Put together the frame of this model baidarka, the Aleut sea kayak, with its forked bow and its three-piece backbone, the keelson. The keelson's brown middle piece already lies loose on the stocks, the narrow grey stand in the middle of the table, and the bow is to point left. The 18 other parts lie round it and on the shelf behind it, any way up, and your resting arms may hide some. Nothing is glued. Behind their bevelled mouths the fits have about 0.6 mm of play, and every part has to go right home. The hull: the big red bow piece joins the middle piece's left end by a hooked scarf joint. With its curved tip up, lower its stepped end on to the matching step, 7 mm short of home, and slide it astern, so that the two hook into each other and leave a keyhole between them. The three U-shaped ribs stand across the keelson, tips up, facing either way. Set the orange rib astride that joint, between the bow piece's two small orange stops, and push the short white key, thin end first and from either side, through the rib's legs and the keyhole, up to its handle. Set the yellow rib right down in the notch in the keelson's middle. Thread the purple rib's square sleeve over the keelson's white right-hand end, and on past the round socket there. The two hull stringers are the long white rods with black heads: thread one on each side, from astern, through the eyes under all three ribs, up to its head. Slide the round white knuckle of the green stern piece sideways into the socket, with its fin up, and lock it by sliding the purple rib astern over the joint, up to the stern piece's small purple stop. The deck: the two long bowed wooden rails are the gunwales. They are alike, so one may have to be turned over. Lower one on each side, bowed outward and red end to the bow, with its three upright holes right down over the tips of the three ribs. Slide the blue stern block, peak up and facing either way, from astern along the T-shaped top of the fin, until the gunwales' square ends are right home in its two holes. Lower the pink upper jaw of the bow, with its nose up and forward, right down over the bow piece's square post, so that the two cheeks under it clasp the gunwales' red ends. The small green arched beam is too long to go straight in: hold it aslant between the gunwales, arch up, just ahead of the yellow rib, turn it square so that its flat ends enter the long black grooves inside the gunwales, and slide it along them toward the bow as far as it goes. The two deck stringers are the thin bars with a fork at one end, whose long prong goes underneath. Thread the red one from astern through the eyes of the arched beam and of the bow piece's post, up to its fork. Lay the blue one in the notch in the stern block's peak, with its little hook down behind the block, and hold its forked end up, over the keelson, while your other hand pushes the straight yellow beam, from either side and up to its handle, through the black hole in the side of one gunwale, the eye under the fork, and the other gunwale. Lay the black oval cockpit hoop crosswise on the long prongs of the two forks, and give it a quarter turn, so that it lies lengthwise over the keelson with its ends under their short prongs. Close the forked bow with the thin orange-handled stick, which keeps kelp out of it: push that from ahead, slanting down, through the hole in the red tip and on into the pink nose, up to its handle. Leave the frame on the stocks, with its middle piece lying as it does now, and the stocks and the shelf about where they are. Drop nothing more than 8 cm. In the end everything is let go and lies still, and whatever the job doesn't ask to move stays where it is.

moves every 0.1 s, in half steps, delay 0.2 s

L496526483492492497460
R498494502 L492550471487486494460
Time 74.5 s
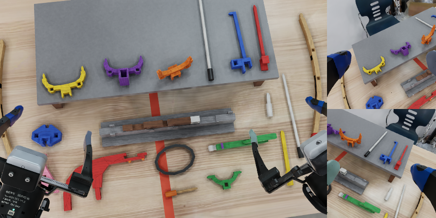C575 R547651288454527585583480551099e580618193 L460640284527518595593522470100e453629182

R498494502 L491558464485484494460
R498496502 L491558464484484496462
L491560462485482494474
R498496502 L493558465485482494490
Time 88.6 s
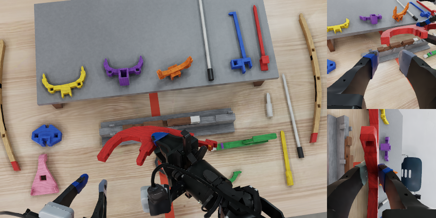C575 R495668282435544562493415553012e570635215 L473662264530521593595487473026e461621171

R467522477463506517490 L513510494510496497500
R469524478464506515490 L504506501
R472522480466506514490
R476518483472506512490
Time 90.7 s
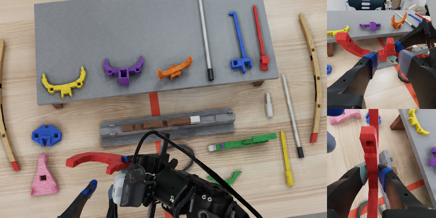C575 R481677273426555540517458589012e558638214 L476664263526508596596488475026e463624173

L506504513
L506504515
L504506515
L504506515e491510511
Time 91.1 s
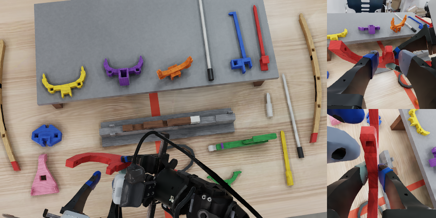C575 R481677272426555540517458589012e557638214 L478663267526507596596488475026e464626175

L503506508e489506507
L504504501500500500473
L500504498500500500473
L500504498498500500486
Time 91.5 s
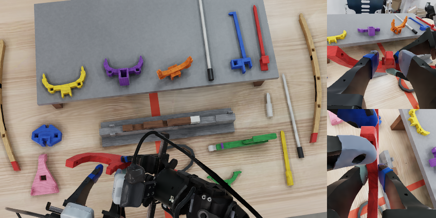C575 R481677272426555540517458589012e557638214 L478664269525507596596488476020e463627176

L500502498498500500491
L500502498500500500491
L500504498500500500491
hold
hold
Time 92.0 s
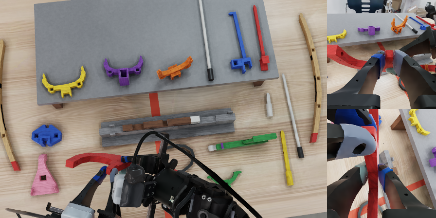C575 R481677272426555540517458589012e557638214 L478664269525507597596488476010e463627176

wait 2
R500500502500502500514
R500500500500500500514
R500498500500500500511
hold
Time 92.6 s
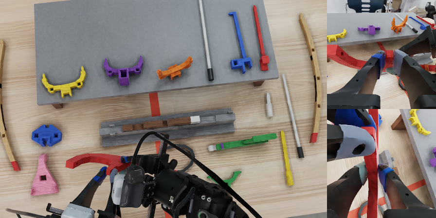C575 R481677272426555540517458589018e558638214 L478665269525507597596488476010e463627176

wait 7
R520486488
R541470477
R556460487493506505500
R560456506485510508500
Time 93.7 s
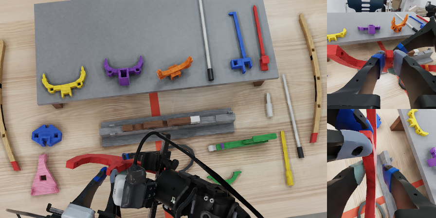C575 R483675271426554540517458589024e559638213 L478665269525508596596488476010e463627176

R554458519487510508500e540486503
R552472533487510508476e544488522 L494498481
R557484546485512508476 L491496462
R557484558487512506489 L488498452
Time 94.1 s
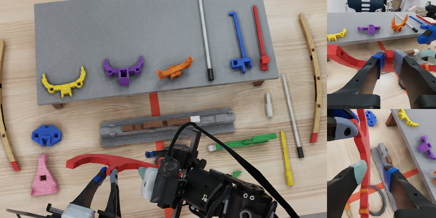C575 R493667271425554538524469592018e567635210 L478664269525507597596488476010e463627176

R557494556485512506500e535488539 L481502477490494503491
R559500556483512508500e542484546 L473504505483488504491
R561508556485512504500 L469498518485486504491
R557518554485512506500 L472502533483484506491
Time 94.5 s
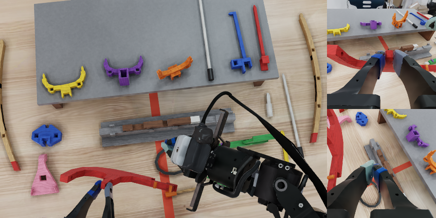C575 R502664280423552536533483593000e573633216 L476665264523512597597488478010e463624173

R556530552483512508500e527484540 L474504547481482506491
R554534549483514508500e529480544 L477498553485484504491
R545548540483512506500 L477496555487484504491e496528532
R534560531481512508500 L474502557485484506491e493532537
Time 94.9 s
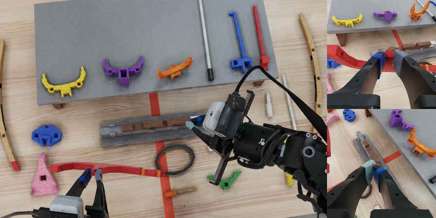C575 R513667289423552536541497591000e577631223 L471667270513526596599490490010e464626174

R531564526481512510500 L481500556485486506491
R523564521481512510500e495498540 L479498554485486506491
R518564518483510510500e495496542 L483498550487486504491
R519560513485508504500 L484498544490488503491
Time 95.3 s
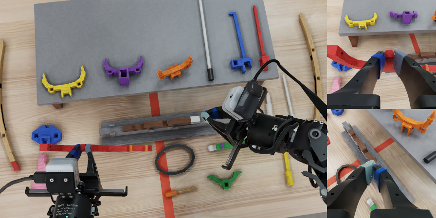C575 R519678295422551536547511587000e577631229 L465668281500538592600494502010e465632182

R517548512488508502500 L489502535492490503491e483518538
R505524507494504503500 L493502519496494503491e477508523
R501522504e501492524 L498510512496500501491
R501522504e503490527 L497518508496498499491
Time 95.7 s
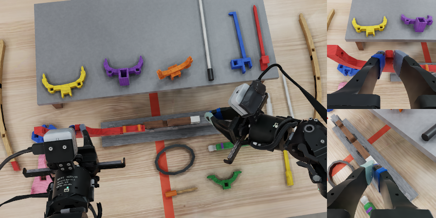C575 R522688297422552535551521583000e575631235 L462668288492544589599497511010e465636189

R506526501498500498500 L495518509
R507522505 L497514508498498502491
R503516504 L499510506
R500516502 L499512506498498500491e487502510
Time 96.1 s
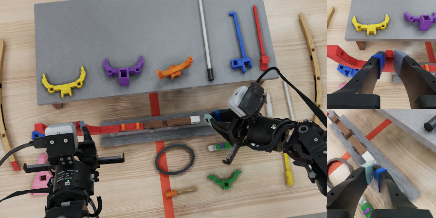C575 R522692297422551535551522583000e575630238 L461671290491547588599498512010e463637192

R502516502498502502500e495494520 L497512506496498499491e485502510
R499514504e497492522 L497510506
R502510502 L499506504
R505504505 L500504500
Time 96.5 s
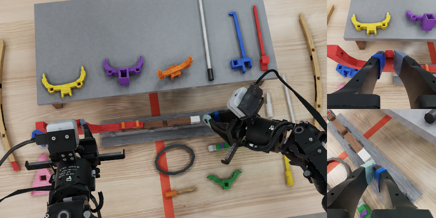C575 R522695297421550535551524582000e573630241 L461672291490548587599498513010e462638194

R503500504
R503500504
R503500504
R501500504
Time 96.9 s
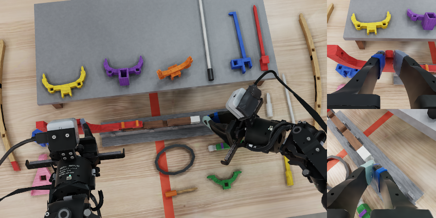C575 R522696297421551534551524583000e573630242 L461673292490548587599499513010e462638194

hold
hold
hold
hold
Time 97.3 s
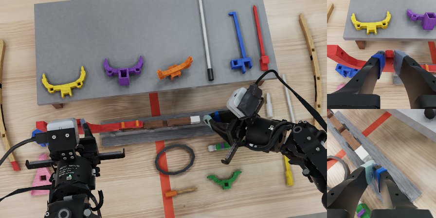C575 R522696297421551535552523582000e573630242 L461673292490548587599498513010e462638194

R494500499 L500506500500498502491
R490500499 L502510500
R484500496 L504510501
R487500494 L504504503
R491500495
R497500496
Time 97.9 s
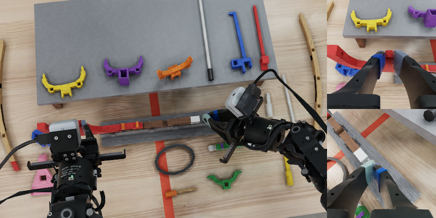C575 R521696298422551536552522582000e572630242 L461675291489549587599499513010e462638194

R497500496
R497500496
R497502496
R497502496
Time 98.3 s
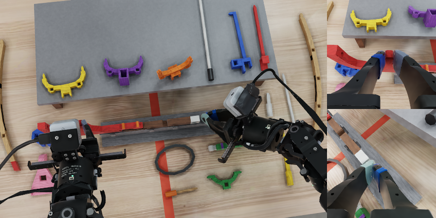C575 R521696298422551536553522582000e572630242 L461675292489549587599499513010e462638195

R497502496
R497502496
R497500496
R496500497
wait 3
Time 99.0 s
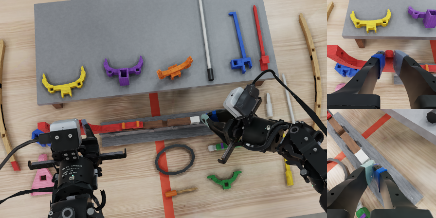C575 R521696298422551536553523582000e572630242 L461675292489548587599499513010e462638195

hold
hold
L494500501502502500491
L490500503502504502491
L494500501
L496498501
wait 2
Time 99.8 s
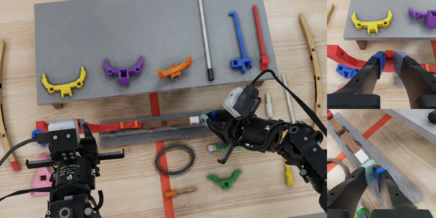C575 R521696298422551536552523582000e572630242 L460675292489547587599500512010e461638195

L502506498
L506512499
L506514499
L504514501498500498491
L504514501
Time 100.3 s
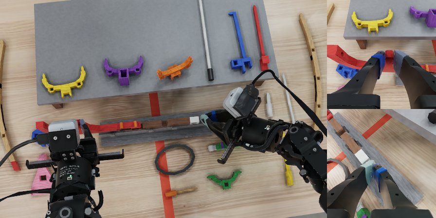C575 R521696298422551536552523582000e572630242 L460676292489547587599500512010e461638195

L504510501
L504508499
L504502501e490498501
Le490498501
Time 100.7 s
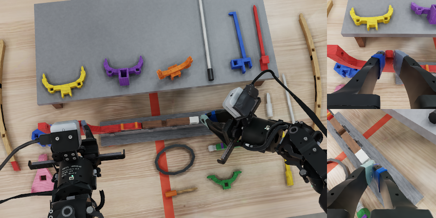C575 R521696298422551536552523582000e572630242 L460678292489548587599500513010e462638196

hold
hold
hold
L506500501
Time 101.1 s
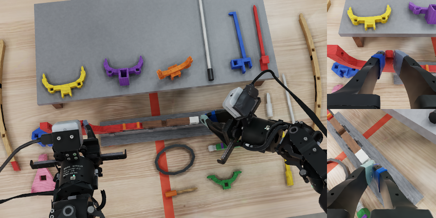C575 R521696298422551536552523582000e572630242 L461678292490548587599499512010e461638196

L512500502
L512500504
L508502503
hold
hold
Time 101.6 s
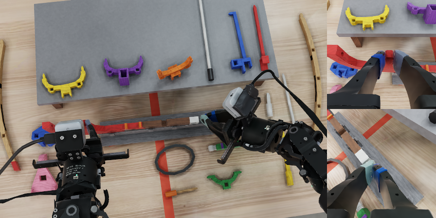C575 R521696298422551536552523582000e572630242 L462678292489548587599500512010e461638196

hold
hold
hold
hold
L502500498502502500525
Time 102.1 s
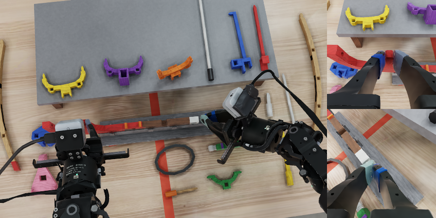C575 R521696298422551536552523582000e572630242 L462678293489548587599500513010e461639196

L502500498502502500525
L500500498500500500519
hold
hold
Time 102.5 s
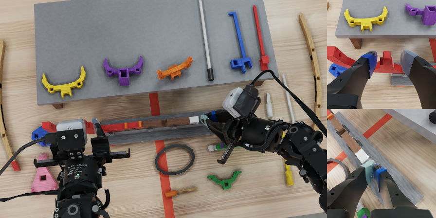C575 R521696298422551536552523582000e572630242 L463678293490547588599500512032e462639196

hold
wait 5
R508470501 L502480488
R514440504 L503458476
R498430516501512492500 L502458454504508501500
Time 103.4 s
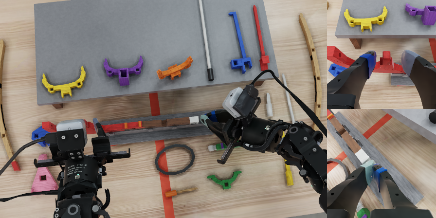C575 R521695297422552535552523582000e573630241 L463677293490547588599499512033e461638195

R482440526498524482500 L500472437508516501500
R474456513498518488500 L497490447504514501500
R472464514499516490525 L497512449502514500500
R477474521496522483525 L497522445508516501500
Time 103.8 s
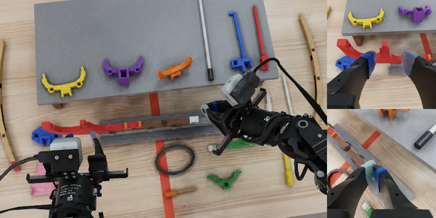C575 R519684300429557541561520577000e579627238 L464671283495545589600499506033e458633187

R469468522498522488518 L496534437504516503500
R454460524498524486500 L497526461498508502500
R455456532498528482500 L498510488
R460460525501516490500
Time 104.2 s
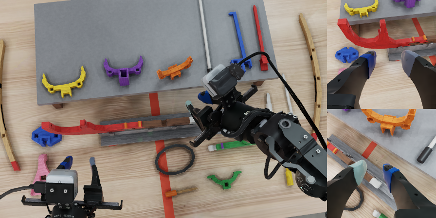C575 R514679303443566548574515566025e577628238 L463674274504541591600500496033e455628180

R467470520499514492500
R477480521498518488500
R469474520499516490500
R476478517499514492500
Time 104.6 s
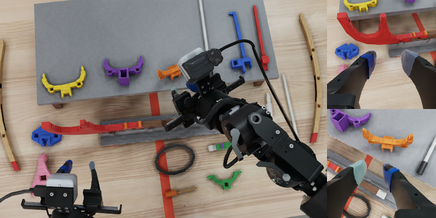C575 R507673307457572554583508555025e570631243 L463675273504542591600500495033e454628179

R486486512499508496500
R490494513501506496500
R494502513499508494500
R490502513499508496500
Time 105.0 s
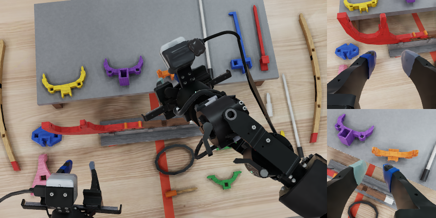C575 R502669310464574557587505549025e564632247 L463675273504542591600500495033e454628179

R490500513499508496500
R492502513499508494500
R492502513499508494500
R497502510499506496500
